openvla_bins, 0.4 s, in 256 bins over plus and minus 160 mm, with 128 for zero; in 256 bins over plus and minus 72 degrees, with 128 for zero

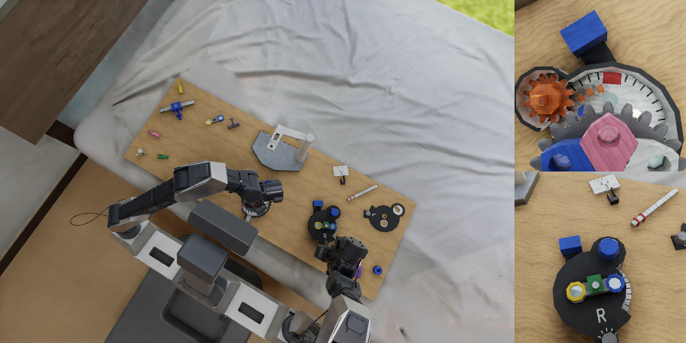R 248 248 1001, 11 -18 98, 96 26 -6, 28. L -17 110 1123, 0 21 98, 62 77 -17, 63. Camera 1229, 0 -23 -97

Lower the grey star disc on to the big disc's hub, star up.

128 128 128 128 128 128 71 134 127 142 128 129 128 60
